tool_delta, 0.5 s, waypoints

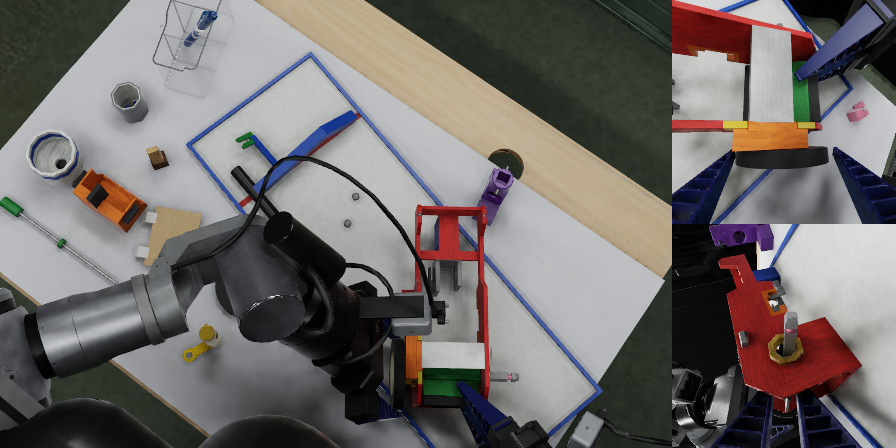R 150 1132 78, -49 30 82, -1 94 -34, 23. L 71 1136 100, 57 77 -27, -1 -32 -95, 98. Camera 1197, 0 97 24, 100 0 0

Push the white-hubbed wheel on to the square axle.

R501502499500500500501 L498498470500500500501
